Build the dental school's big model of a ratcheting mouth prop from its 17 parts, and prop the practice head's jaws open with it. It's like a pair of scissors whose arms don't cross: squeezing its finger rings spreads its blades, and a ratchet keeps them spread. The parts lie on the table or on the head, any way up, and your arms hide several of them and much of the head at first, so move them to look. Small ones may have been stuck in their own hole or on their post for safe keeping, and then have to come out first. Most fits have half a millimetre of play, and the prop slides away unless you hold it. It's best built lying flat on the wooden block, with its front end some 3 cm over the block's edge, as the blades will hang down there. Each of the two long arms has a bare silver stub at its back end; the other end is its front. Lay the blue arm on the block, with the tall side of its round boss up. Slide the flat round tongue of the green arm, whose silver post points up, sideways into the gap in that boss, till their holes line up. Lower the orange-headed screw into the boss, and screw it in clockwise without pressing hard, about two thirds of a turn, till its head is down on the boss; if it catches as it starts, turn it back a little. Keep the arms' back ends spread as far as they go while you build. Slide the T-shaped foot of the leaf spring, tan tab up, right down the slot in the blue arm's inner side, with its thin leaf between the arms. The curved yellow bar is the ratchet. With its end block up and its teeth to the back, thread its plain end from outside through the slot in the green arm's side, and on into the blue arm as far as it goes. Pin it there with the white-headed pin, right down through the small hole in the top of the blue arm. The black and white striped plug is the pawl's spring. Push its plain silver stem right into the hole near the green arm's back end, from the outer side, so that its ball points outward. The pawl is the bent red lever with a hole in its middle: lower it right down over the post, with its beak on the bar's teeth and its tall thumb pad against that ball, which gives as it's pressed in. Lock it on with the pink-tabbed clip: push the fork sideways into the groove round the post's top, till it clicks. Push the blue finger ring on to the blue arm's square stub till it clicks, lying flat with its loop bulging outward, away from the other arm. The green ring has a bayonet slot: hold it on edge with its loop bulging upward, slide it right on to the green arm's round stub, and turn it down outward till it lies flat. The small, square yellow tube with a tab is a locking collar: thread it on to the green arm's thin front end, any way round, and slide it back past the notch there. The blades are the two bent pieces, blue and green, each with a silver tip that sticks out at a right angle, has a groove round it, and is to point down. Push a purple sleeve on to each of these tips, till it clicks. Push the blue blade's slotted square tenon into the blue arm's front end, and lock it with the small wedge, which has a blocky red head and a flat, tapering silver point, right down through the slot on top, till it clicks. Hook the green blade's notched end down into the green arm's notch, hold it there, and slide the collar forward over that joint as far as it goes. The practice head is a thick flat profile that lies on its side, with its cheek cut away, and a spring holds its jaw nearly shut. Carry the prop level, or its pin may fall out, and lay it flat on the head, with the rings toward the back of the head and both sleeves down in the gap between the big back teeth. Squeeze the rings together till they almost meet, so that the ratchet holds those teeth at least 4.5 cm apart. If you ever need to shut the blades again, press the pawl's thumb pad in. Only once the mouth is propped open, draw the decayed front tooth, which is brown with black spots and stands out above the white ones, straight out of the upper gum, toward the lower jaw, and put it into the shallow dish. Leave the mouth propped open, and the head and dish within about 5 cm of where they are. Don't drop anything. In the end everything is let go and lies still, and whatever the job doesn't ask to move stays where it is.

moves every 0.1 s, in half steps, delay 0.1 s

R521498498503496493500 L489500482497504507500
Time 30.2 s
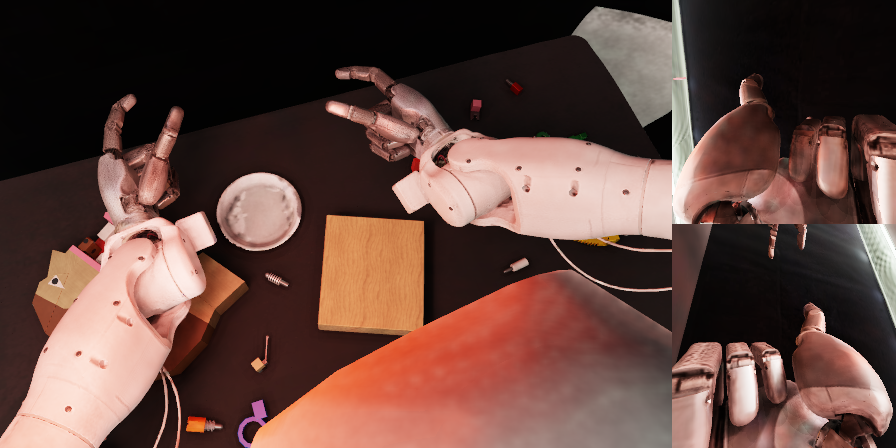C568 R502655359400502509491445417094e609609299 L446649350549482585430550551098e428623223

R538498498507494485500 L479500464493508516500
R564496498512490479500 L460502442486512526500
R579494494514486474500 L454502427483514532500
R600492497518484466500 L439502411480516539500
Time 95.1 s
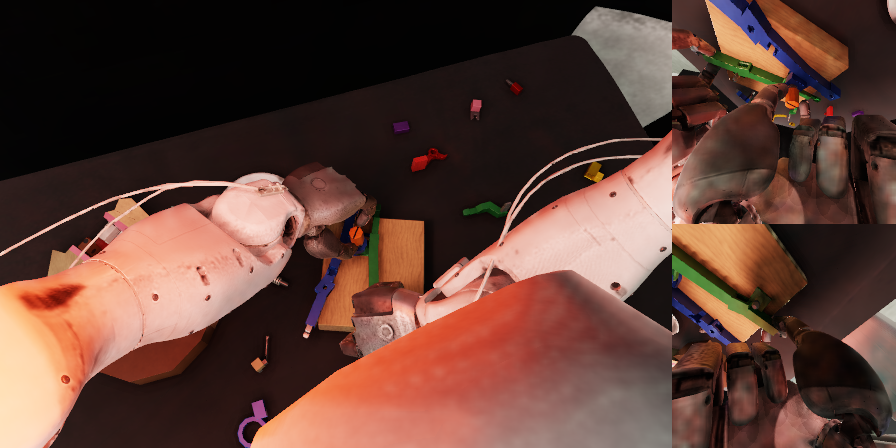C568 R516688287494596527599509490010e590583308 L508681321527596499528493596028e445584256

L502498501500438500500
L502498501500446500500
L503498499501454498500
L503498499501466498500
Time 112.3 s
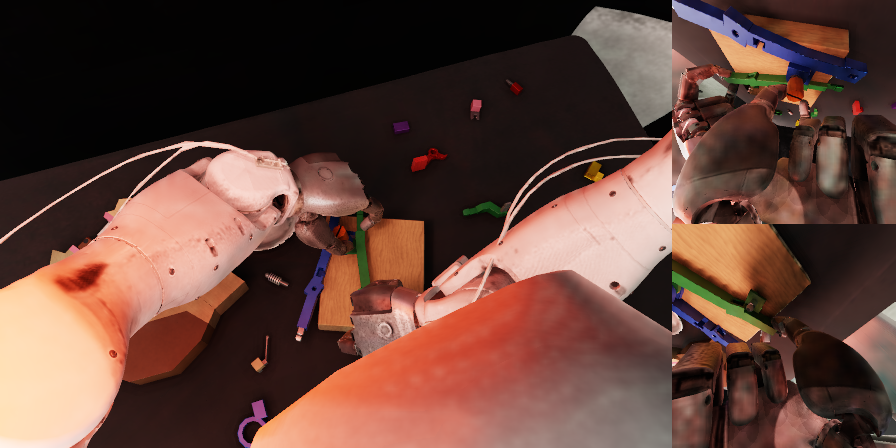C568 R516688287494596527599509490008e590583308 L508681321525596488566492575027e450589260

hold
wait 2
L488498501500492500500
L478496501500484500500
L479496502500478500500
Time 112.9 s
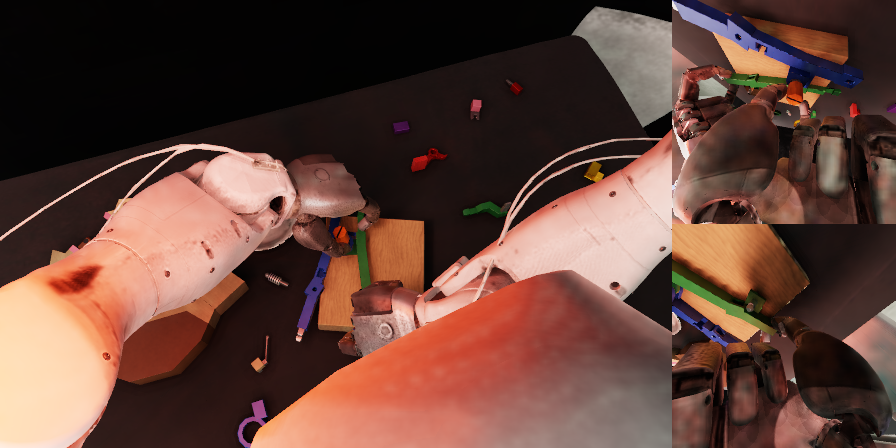C568 R516688287494596527599509490008e590583308 L505681321525596489561493579028e448588259

L491498500500476500500
L496500498500470500500
L500498500500462500500
L501498498500452500500
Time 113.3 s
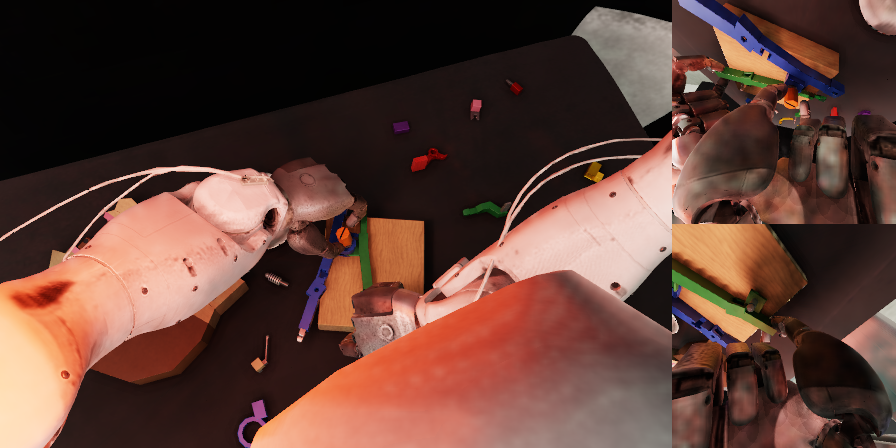C568 R516688287494596527599509490008e590583308 L504680322527596497536493593028e443584255

L502498496499446497500
L501498498499446497500
L503498499500446500500
L504498500500454500500
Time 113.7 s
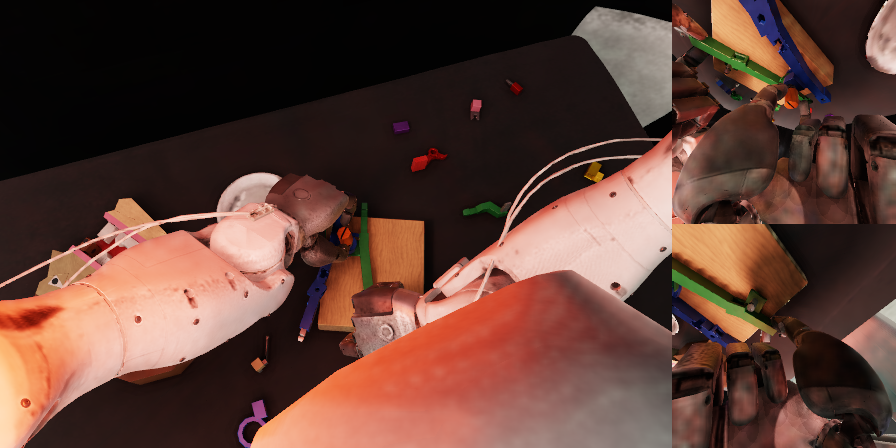C568 R516688287494596527599509490008e590583308 L504680321526596507500493600028e441583254

L505498498501462498500
L505498498501472498500
L504498500501480498500
L504500500500490500471
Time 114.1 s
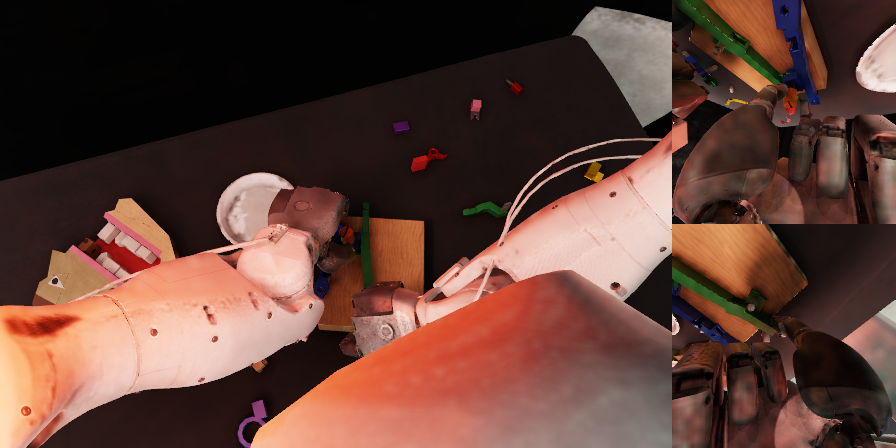C568 R516688287494596527599509490008e590583308 L504680321524596513477492597023e442584254

L504500500500498500471
L501498503500500500486
L501498503500500500486
L502498501501500498486
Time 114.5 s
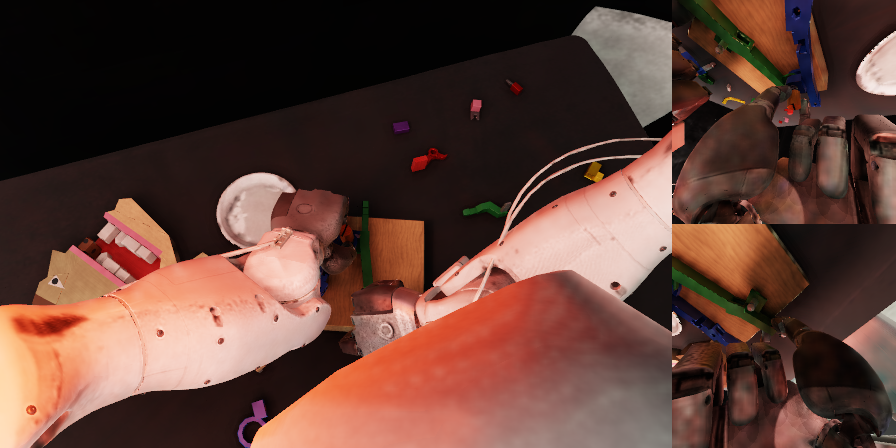C568 R516688287494596527599509490008e590583308 L505681321524596513477493597017e442584254

L502498501501510498490
L501500503500520500490
L499502502500530500490e505486502
L497500501500540500490e505486502
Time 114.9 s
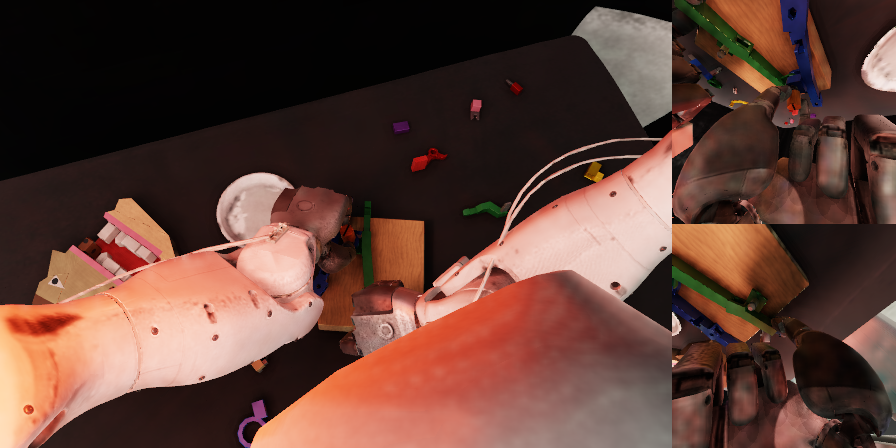C568 R516688287494596527599509490008e590583308 L505681321527596509491493599017e442583254

L497500501502550501490
L499500502500558500490
L499502502500560500490
L500502500500560500488
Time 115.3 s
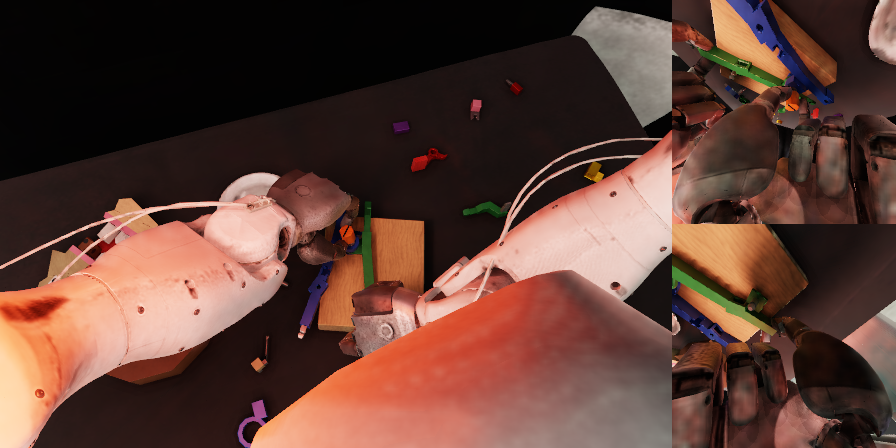C568 R516688287494596527599509490008e590583308 L504681321528596498532492594015e444583256

L501502498500552500489
L503502499500544500490
L505500498498534499500
L506500496498526499500
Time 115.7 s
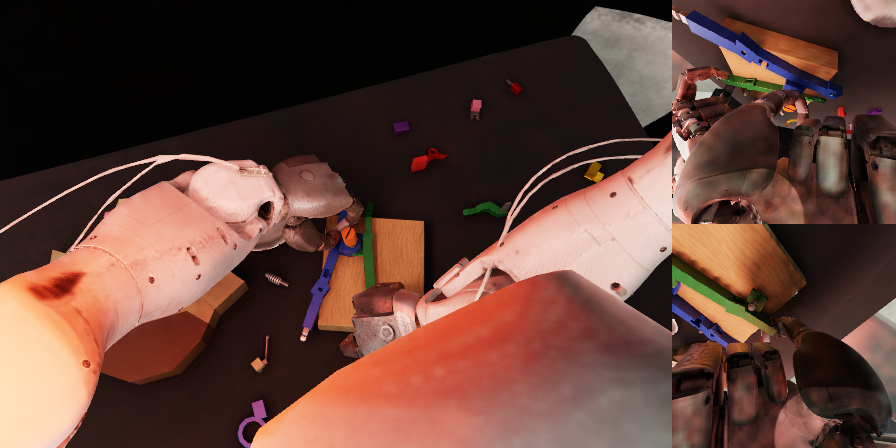C568 R516689286495596526599508490008e590583308 L504681322525596489563492578000e448587258

L504502495500514500500
L503502497
L503500497
L504500495
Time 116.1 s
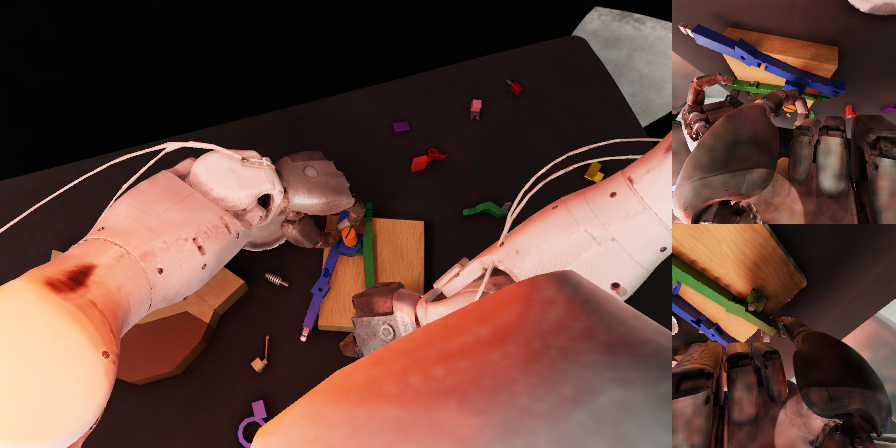C568 R516689287494596527599508490007e590583308 L504681322525596489565492575000e449588259

L502500496
hold
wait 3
L512498492498492499500
L523494488498484499500
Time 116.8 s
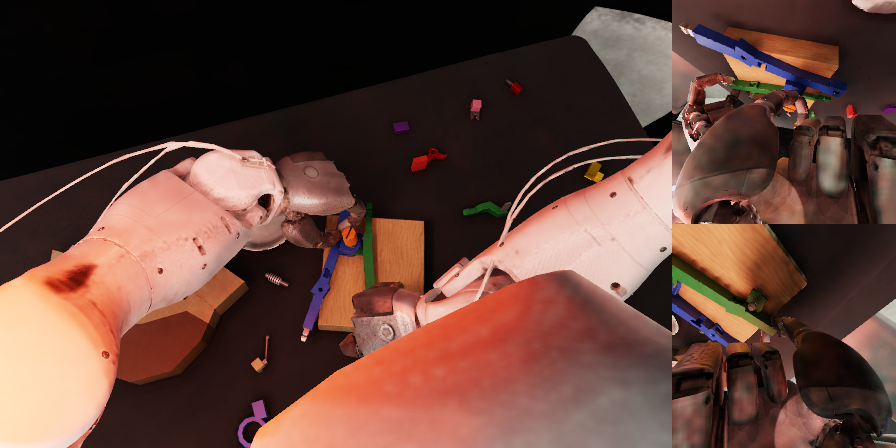C568 R516689286494596526599508490007e590583308 L506680321526596489562492578000e448587259

L516496490499478502500
L507498494499474502500
L497498501500466500500
L497500503500462500500
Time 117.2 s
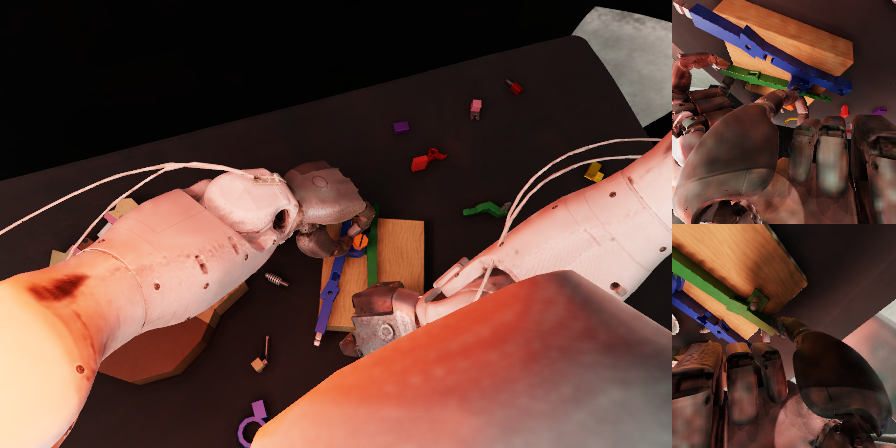C568 R516689287494596527599509490007e590583308 L508680319527596493547493588000e446584257

L497498503502458501500
L497498503502458501500
L497498503500458500500
L499498502500458500500
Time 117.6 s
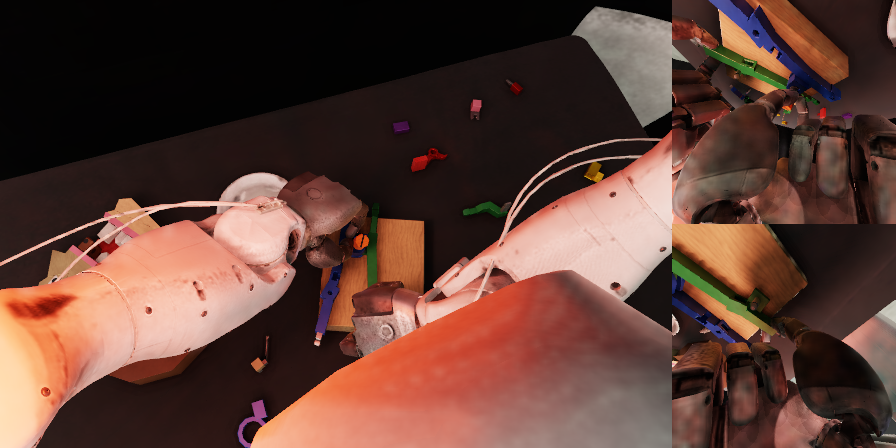C568 R516689287494596527599509490007e590583308 L507680319527596502518493598000e443582255

L499498502502460501500
L498498504502460501500e496506498
L498498504501468498500e500504500
L497500501501478498500
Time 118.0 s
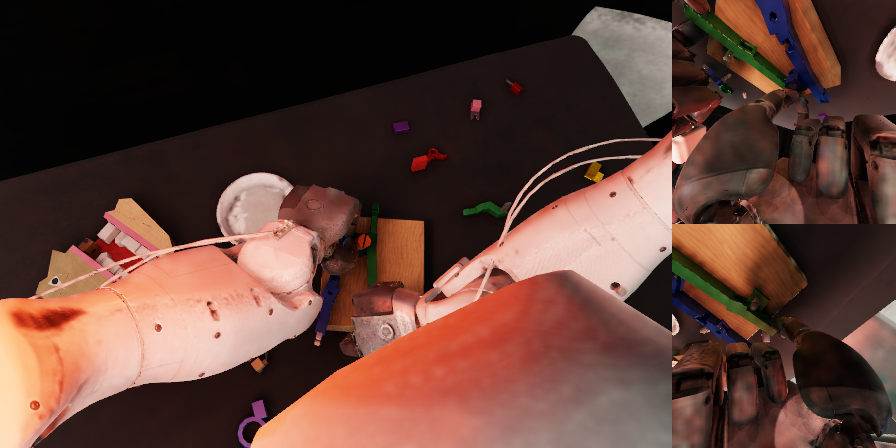C568 R516689287494596527599509490007e590583308 L507680319526596511488492599000e443582255

L497500501500488500500
hold
L499500502500508500500
L499500502500518500500
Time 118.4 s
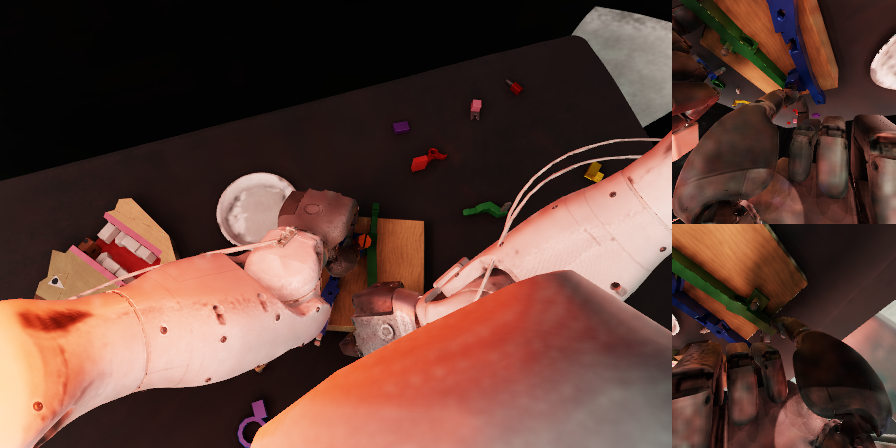C568 R516689287494596527599509490007e590583308 L508680319527596510490493599000e443582255

L497502501499528502500
L497500501501534503500e504492502
L497500503502544501500
L497500503500554500500
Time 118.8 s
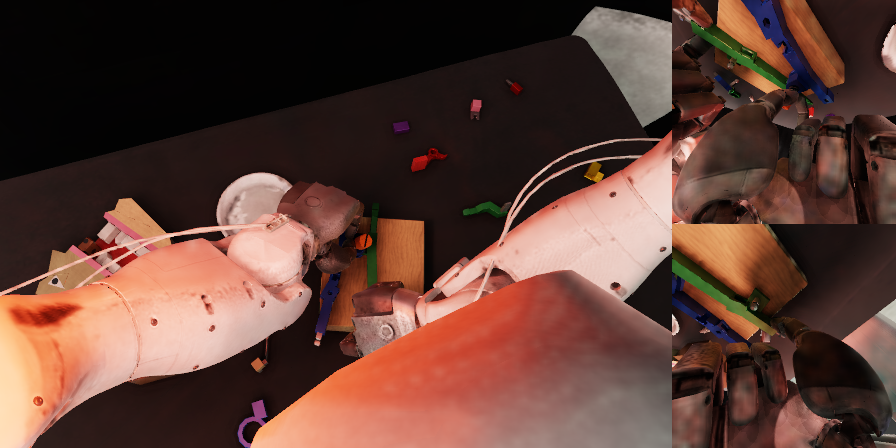C568 R516689287494596527599509490007e590583308 L508680320528596503515492599000e444582256

L497502501499554502500
L499502502499554502500
L500502500500548500500
L500502500500540500500
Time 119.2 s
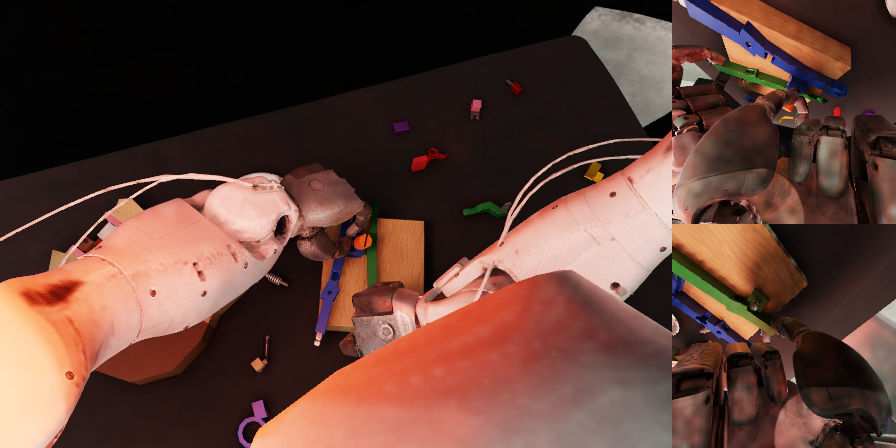C568 R516689287494596527599509490007e590583308 L507681319526596491556493583000e447585258

L499500502500528500500
L501500503500520500500
L501500503502512501500
hold
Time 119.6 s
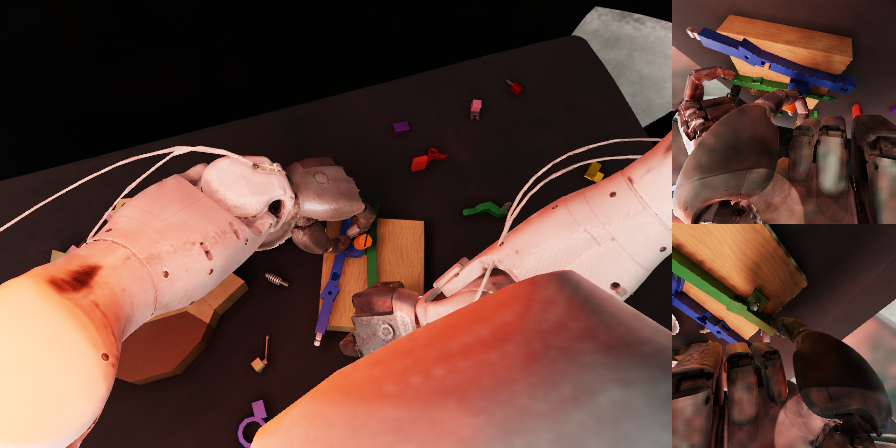C568 R516689287494596527599509490007e590583308 L507681320525596487566493575000e450587259

hold
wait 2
L499496502500498500534
L499494502500500500534
L498484499500500500522
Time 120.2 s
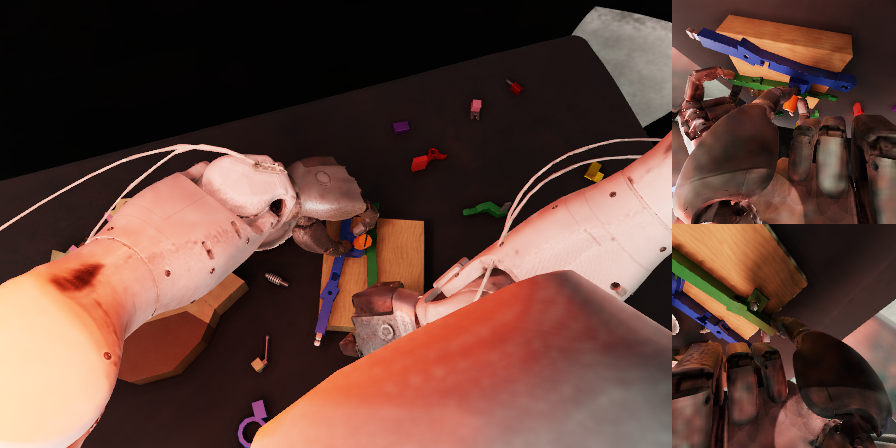C568 R516689287494596527599509490007e590583308 L507680320525596488566493575029e450586259

L500474500
L499480502
L499480502e486496492
L497474501e484492491
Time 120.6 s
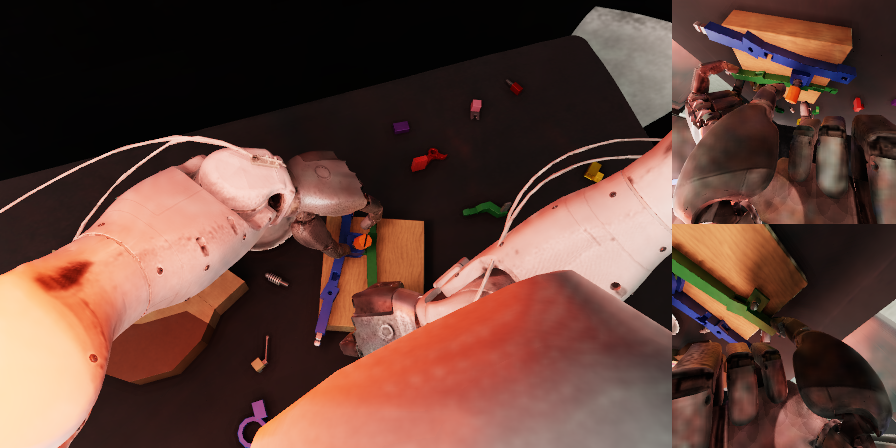C568 R516689287494596527599509490007e590583308 L508675320525596488566493575032e448584259

L497482501
L499492502
hold
hold
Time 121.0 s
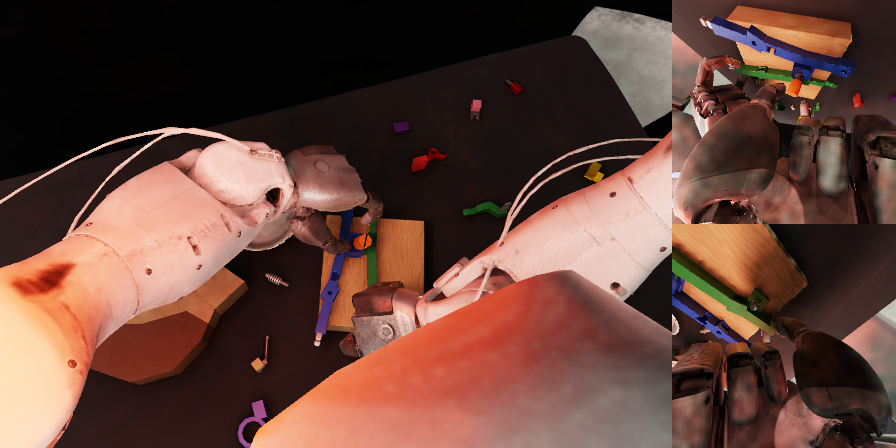C568 R516689287494596527599509490007e590583308 L507673320525596488566493575032e446582257

hold
R500500500500500500521 L498490495499490497500
R500500500500500500521 L496480489497482492500
R501484498500500500515 L489480486497474488500
R500468496 L489484482498468486500
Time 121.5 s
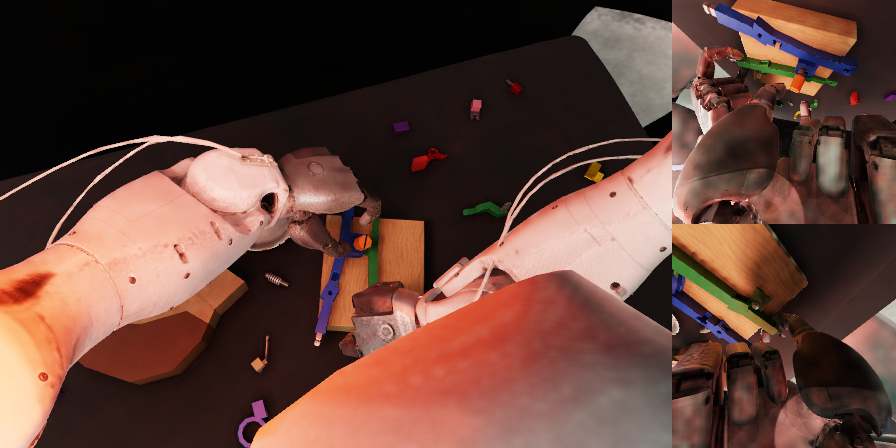C568 R516687286494596527599509490022e591581308 L507670317531594489556491582032e442581254

R499448502502500501508 L486494478497462483466
R501434507501498503508 L485504476496458480466
R498420519500496504500e550452486 L485510471496454480494
R497410527499494506500e557450480 L485512469496452480500
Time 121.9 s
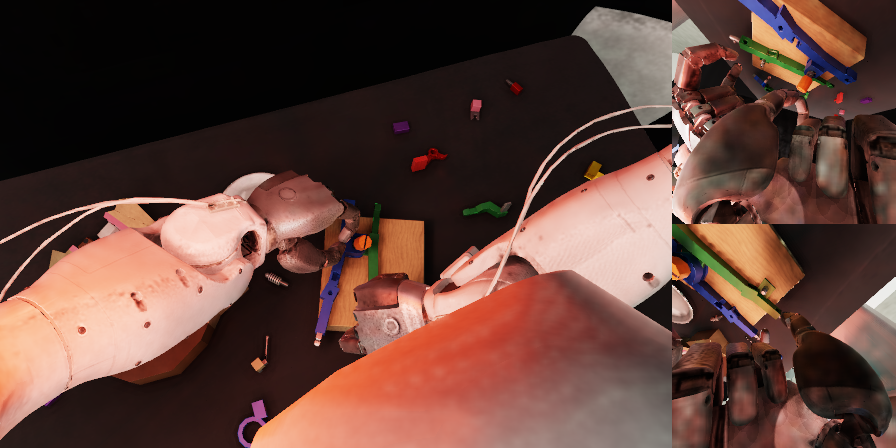C568 R516671288491596526599511493030e599572306 L504670311547588501522487597000e431583245

R498424528499494506500 L484514468495452478500
R497440525499494506500 L483518470495454478500
R495470531499492508500 L483520470495452478500
R495496540498490510500 L485520469495452478500
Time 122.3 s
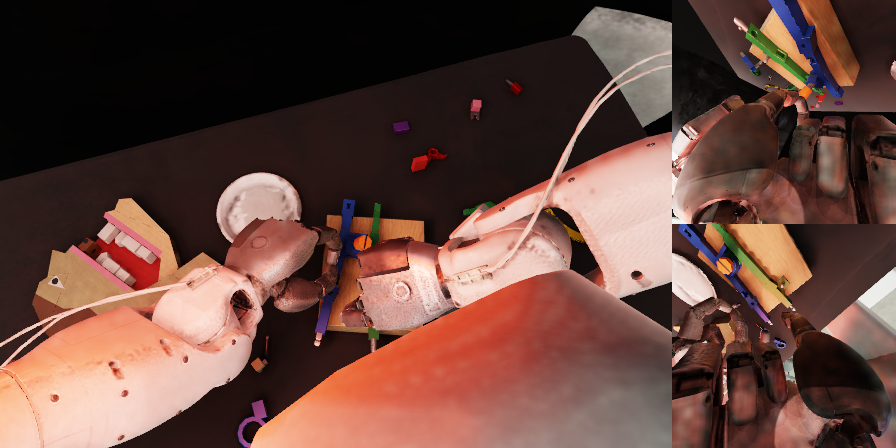C568 R515661295484596525599517499030e605568303 L501674305558579517484490598000e425589237

R494520557496486514500 L485522469496454480500
R492534571494482517500 L485520469496454480500e481552460
R495540574496480518500 L487516475495462482500e483554459
R492542575496480518500 L489516480496468485500
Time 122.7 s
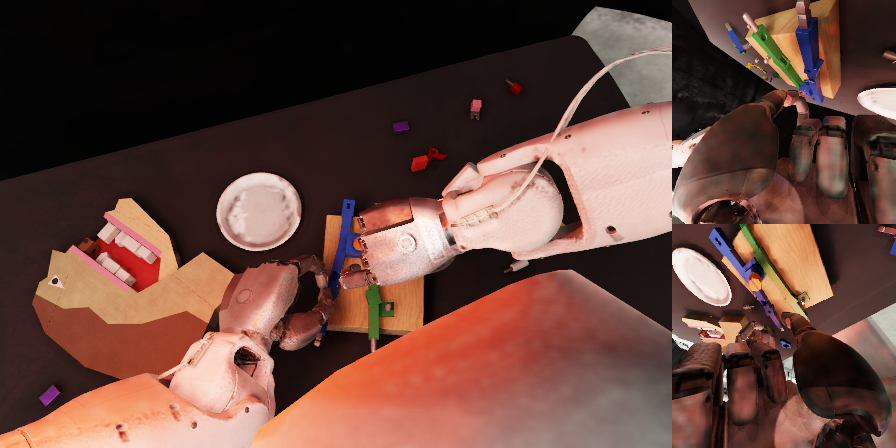C568 R514667308471594520596528510030e605572304 L498677300561573532456497590000e422597232

R492534560496484514500e463526514 L500522491498480490500
R495526544498488510500e466520511 L509528500498488495500e506546492
R497512521499494506500 L512530503499494497500e508548488
R499504502 L510534502
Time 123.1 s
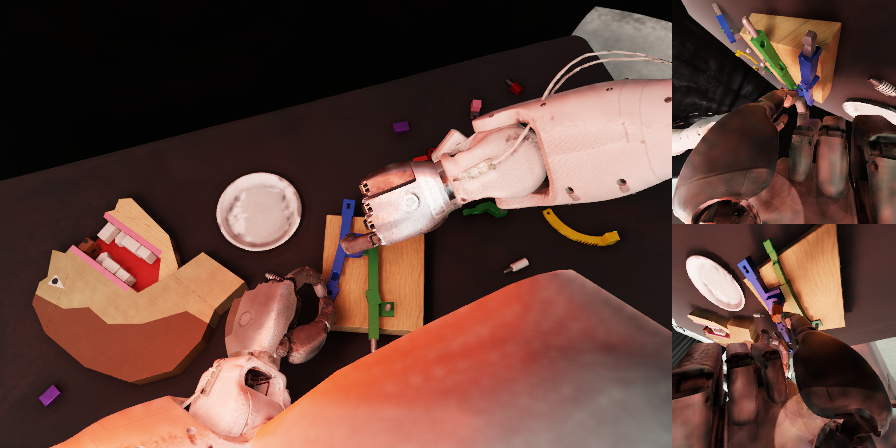C568 R513673318462591515592535518030e600577306 L499683299560570538446500584000e423605229

L506522501
L501512498e498526479
L498506499e497522479
L497506497
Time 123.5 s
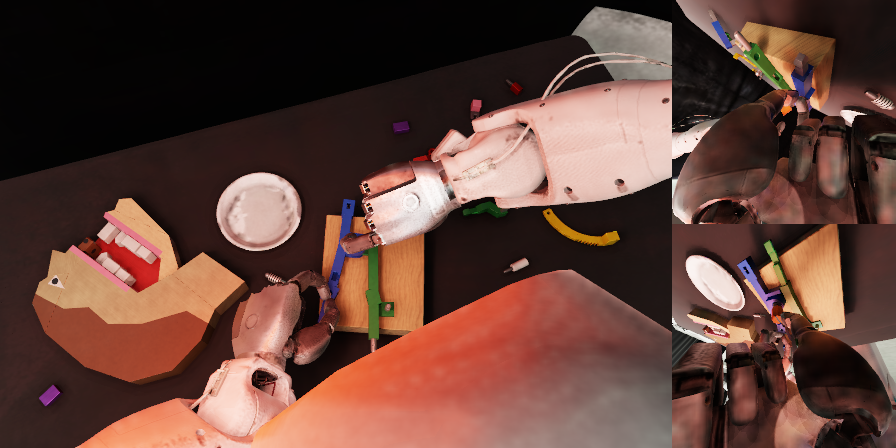C568 R512672318462591515592536518030e600577306 L500686299561570538447500585000e423610227

L499504497
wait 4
R502506501
R503510499
R503510497
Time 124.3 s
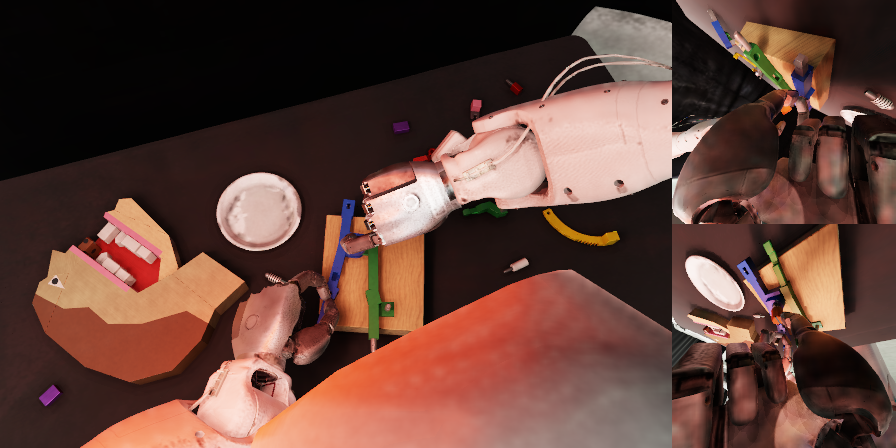C568 R513674318461591515592536518030e600578306 L500686299561570538447500585000e423610227

R503510497
R503510499
R503508499
R503508499
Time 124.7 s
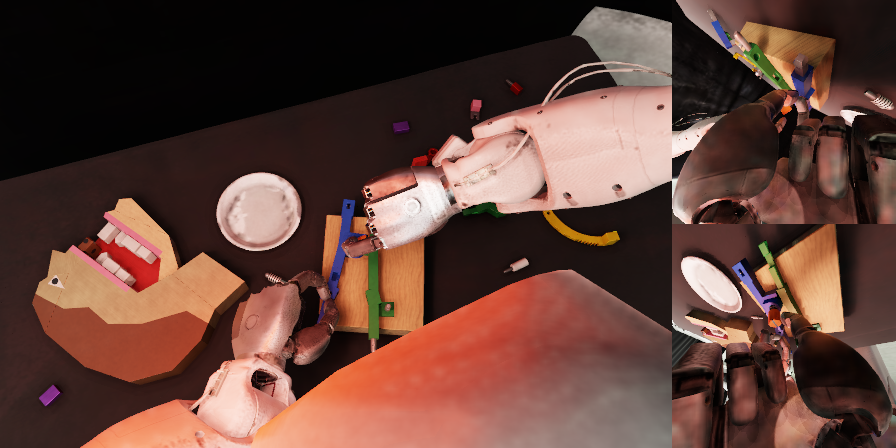C568 R513675317461591515592536518030e600579307 L500686299561570538447500585000e423610227

R501508498
R500506500
R499506502
R497508501e486496502
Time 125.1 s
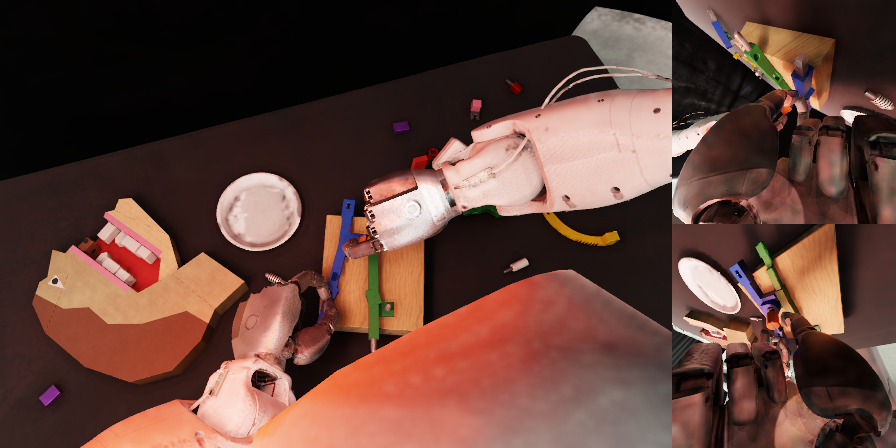C568 R513677317461591515592536518030e599580307 L500686299561570538447500585000e423610227

R497508501e486496502
R497506501
R499506502
R499508502
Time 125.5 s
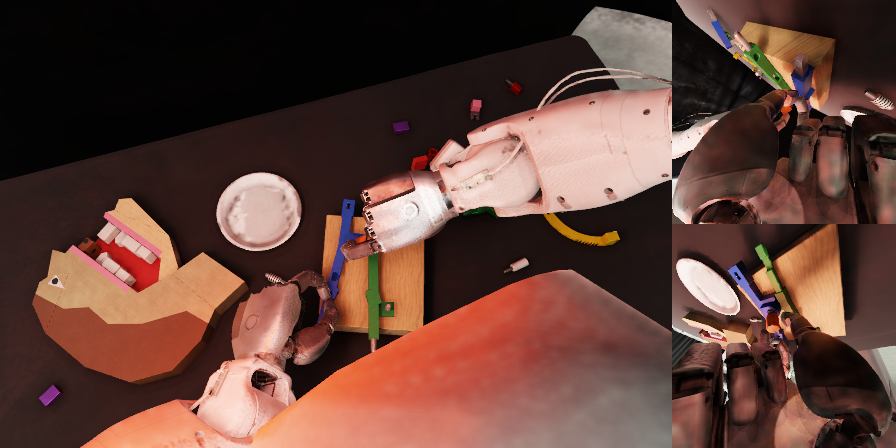C568 R513678317461591515592536518030e597580307 L500686299561570538447500585000e423610227

R497506501
R497504501502500501468
R499502502502500501468
R500500500500500500487
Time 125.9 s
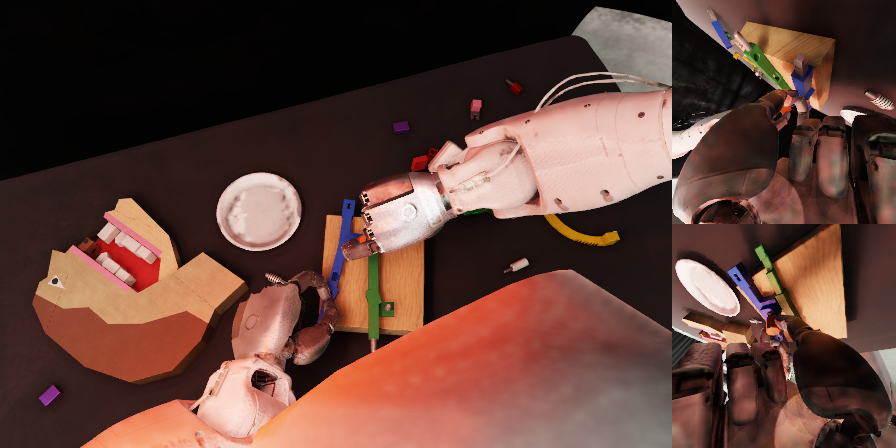C568 R512679318461591516591536518016e597580307 L500686299561570538447500585000e423610227

R500500500500500500487
R502500501500500500487
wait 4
R500498500498500495490
R497496501495500491490
R497498503492500488490
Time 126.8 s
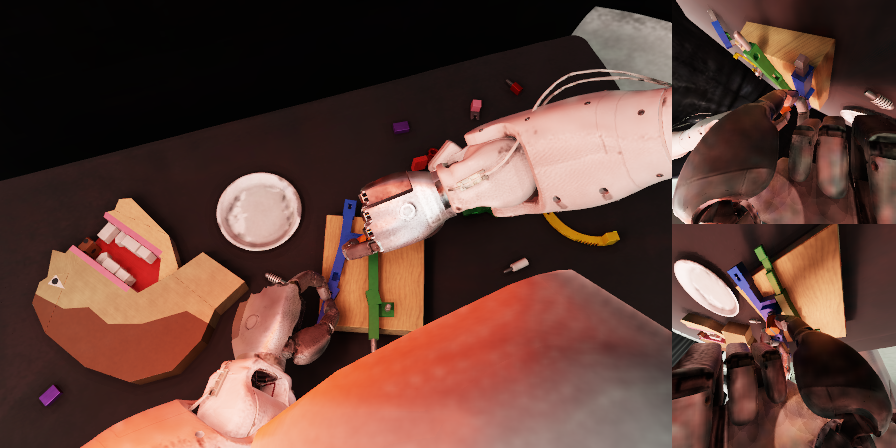C568 R512679318464592514592534518016e595580307 L500686299561570538447500585000e423610227

R495498502490500484490
R495498502489500482490
R496498500489500482490
R496498500490500482490
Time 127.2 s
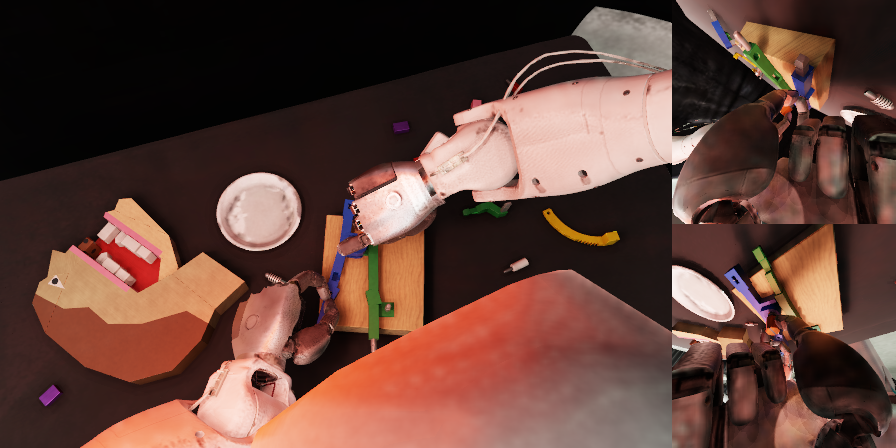C568 R512678318475597507596523515016e591578308 L500686299561570538447500585000e423610227

R495498502490500482490
R495498502490500484490
R495498502490500484490
R497498501493500490490
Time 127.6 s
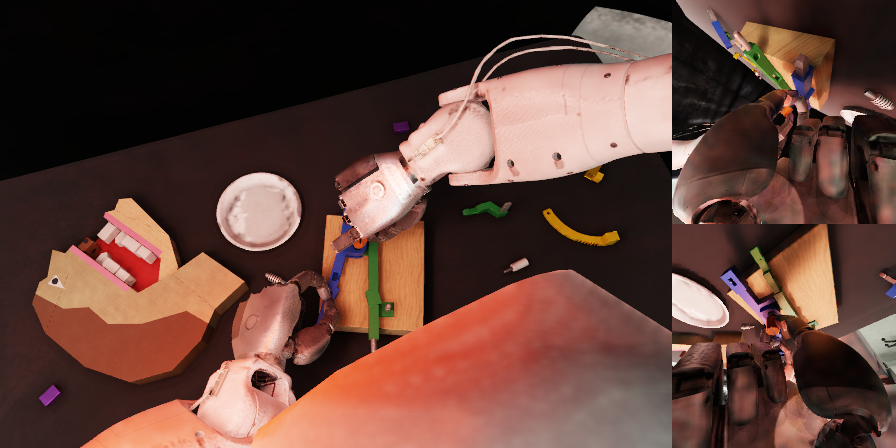C568 R511678319487599499598513514016e587577308 L500686299561570538447500585000e423610227

hold
hold
hold
R499500497501500494490
R497500497505500489490
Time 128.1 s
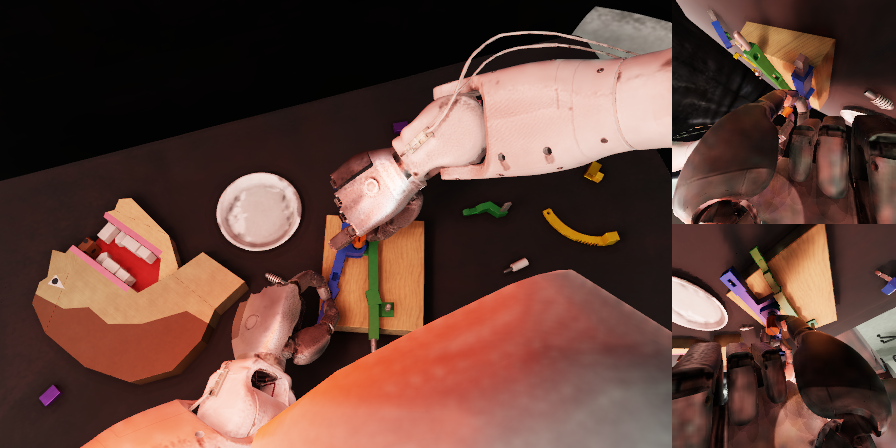C568 R511678319490599499599510514016e585577308 L500686299561570538447500585000e423610227

R497500497506500487490
R496500498505500489490
R498504499503500493490
R499504497e479488497
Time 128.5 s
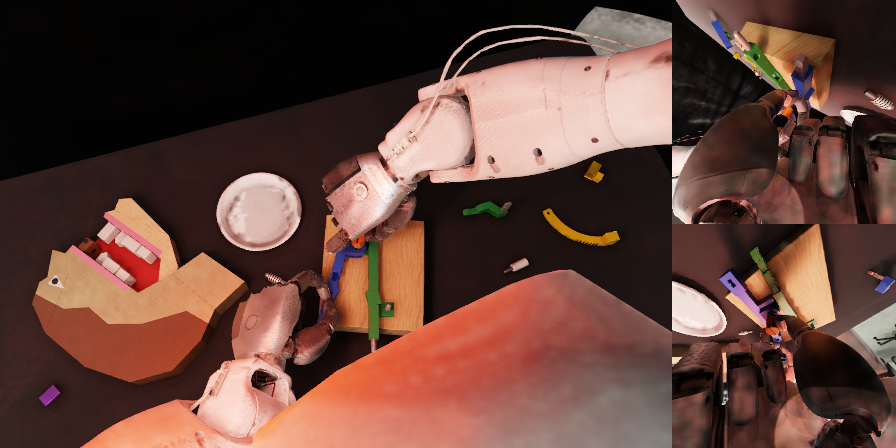C568 R510678319497600503599502514016e582575308 L500686299561570538447500585000e423610227

R501504498e481490498
R500506500
R500504500
hold
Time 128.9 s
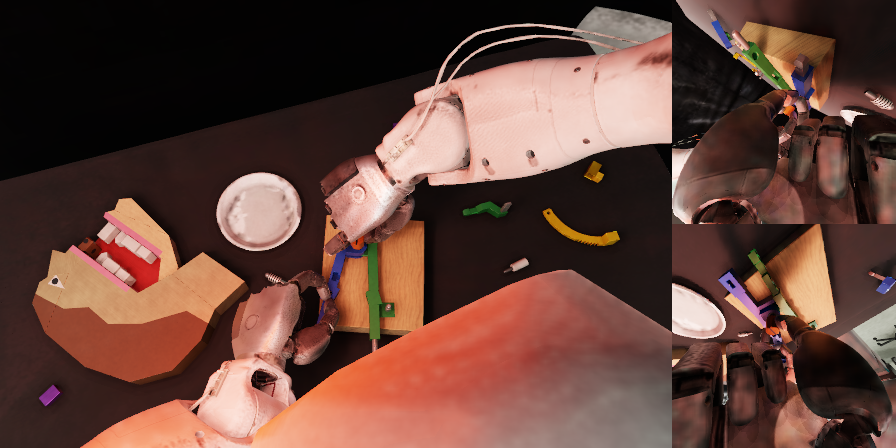C568 R510679318498600503599502514016e580574308 L500686299561570538447500585000e423610227

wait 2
R500500500498500505490
R502500501492500512490
R504500502492500514490
R502502501492500512490
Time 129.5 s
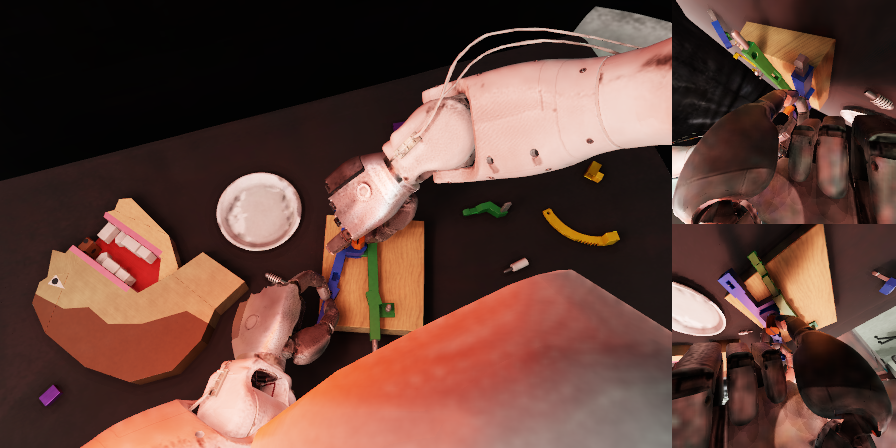C568 R511679319491600499599509514016e582576308 L500686299561570538447500585000e423610227

R500502500495504506490
R501502498499508502490
R501502498500520500490e501486498
R498502499500528500490e505482498
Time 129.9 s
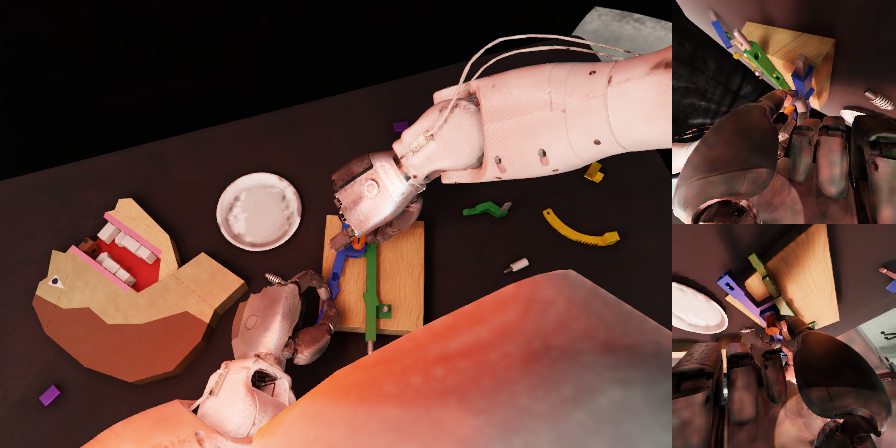C568 R511679319488599499599512503016e584576308 L500686299561570538447500585000e423610227

R500502500500538500490
R500502500500546500490
R500502500500548500490
R500500500500548500490
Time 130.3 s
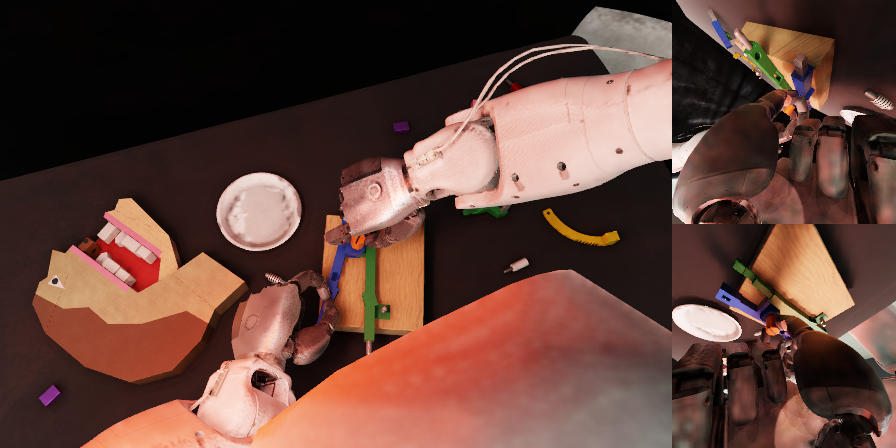C568 R510680318488599502596512475016e587574308 L500686299561570538447500585000e423610227

R500502500500548500490
R501502498500548500490
R501502498500548500490
R500502500498548499490
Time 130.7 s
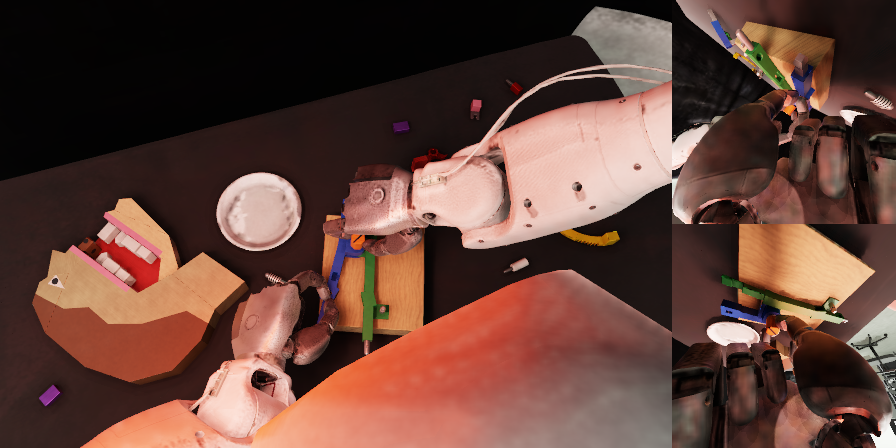C568 R510680318489599507581513442016e590574308 L500686299561570538447500585000e423610227

R501502498498548499490
R503502499500548500490
R501502498500544500490
R501502498500542500490
